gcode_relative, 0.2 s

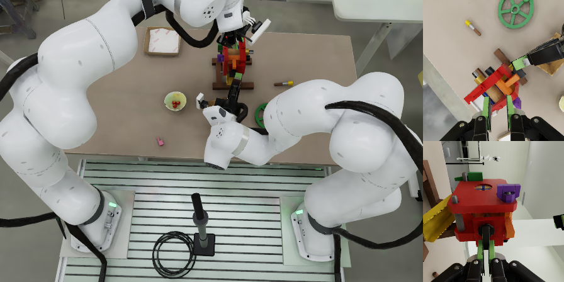R 433 -97 144, 98 -21 1, -1 -1 100, 9. L 472 -81 279, 10 -24 -97, -81 55 -22, 26. Camera -204 -17 1076, 38 0 -92, 4 -100 1

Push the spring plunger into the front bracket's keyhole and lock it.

T1 G91 G1 X0.9 Y0.1 Z-0.2 A0.0 B0.0 C0.0 S0.2
T2 G91 G1 X0.0 Y0.0 Z0.0 A0.0 B0.0 C0.0 S25.9
